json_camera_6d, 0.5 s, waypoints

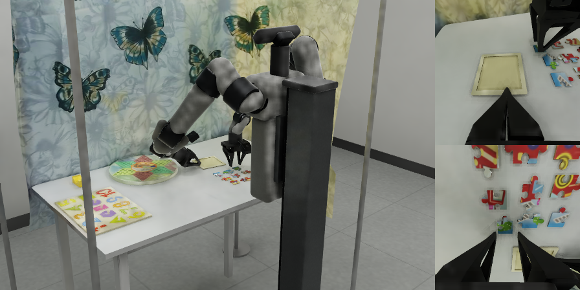R 72 74 2118, 0 94 33, -88 16 -45, 40. L -79 75 2135, 72 38 58, 46 35 -81, 0. Camera 818, 0 -94 -34
{"right": {"position": [0.072, 0.074, 2.118], "rotation": [0.480, 0.289, -0.828, -0.877, 0.158, -0.453], "gripper": 0.040}, "left": {"position": [-0.079, 0.075, 2.135], "rotation": [0.511, -0.856, -0.080, 0.463, 0.353, -0.813], "gripper": 0.000}}

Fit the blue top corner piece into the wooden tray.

{"right": {"position": [0.082, 0.078, 2.114], "rotation": [0.477, 0.305, -0.824, -0.879, 0.164, -0.448], "gripper": 0.041}, "left": {"position": [-0.077, 0.099, 2.130], "rotation": [0.509, -0.860, -0.030, 0.470, 0.307, -0.828], "gripper": 0.000}}
